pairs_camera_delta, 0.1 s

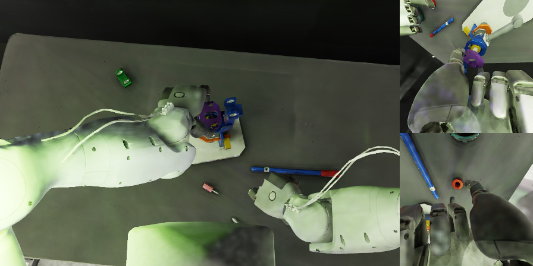R 175 163 997, 20 12 97, 64 73 -22, 44, tips -54 -63 201, -52 -117 200, -29 -73 101, -9 -77 96, 10 -85 87. L 12 -36 915, 24 25 94, -19 -94 30, 61, tips -52 62 199, -53 136 198, -23 80 98, -2 81 92, 15 86 84. Camera 1053, 0 -28 -96

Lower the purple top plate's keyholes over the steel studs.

R: position x=+0 y=+0 z=+0 rotation rx=+0.1 ry=+0.0 rz=+0.0 grip=+2 thumb thumb_x=+0 thumb_y=-1 thumb_z=+0 index index_x=+0 index_y=+0 index_z=+0 middle middle_x=+0 middle_y=+0 middle_z=+0 ring ring_x=+0 ring_y=+0 ring_z=+0 | L: position x=+0 y=+0 z=+1 rotation rx=+0.1 ry=-0.1 rz=+0.1 grip=-43 index index_x=+0 index_y=+0 index_z=+0 middle middle_x=+0 middle_y=+0 middle_z=+0
